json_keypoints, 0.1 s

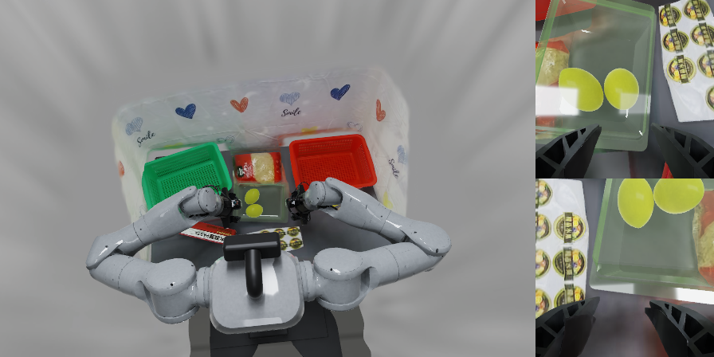R 317 -143 88, 17 38 -91, 98 -1 18, 50. L 321 73 107, 19 -41 -89, -98 -1 -21, 50. Camera -109 -36 1195, 46 -1 -89, -7 -100 -2
{"right": {"points": [296.7, -188.6, 197.5, 282.7, -142.3, 82.1, 351.9, -143.4, 94.7]}, "left": {"points": [297.7, 122.3, 214.5, 287.0, 72.9, 100.2, 355.1, 73.6, 114.7]}}

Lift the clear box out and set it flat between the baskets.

{"right": {"points": [295.0, -188.5, 190.2, 279.3, -144.2, 74.3, 348.7, -145.2, 85.9]}, "left": {"points": [299.1, 121.8, 217.3, 287.9, 73.6, 102.5, 356.2, 74.1, 116.9]}}
